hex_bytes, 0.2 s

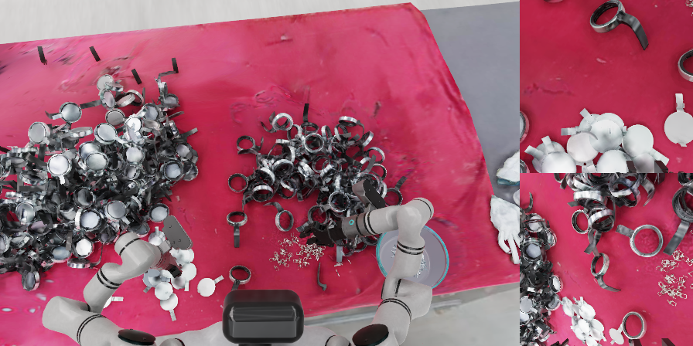R 146 1109 311, -66 75 3, 67 61 -43, 26. L -234 1219 261, 11 99 12, 59 3 -81, 26. Camera 1340, 1 91 42, 100 -1 0

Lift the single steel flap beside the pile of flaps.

71279889C8876AD95396C7DC8EA8BA7AC733872984
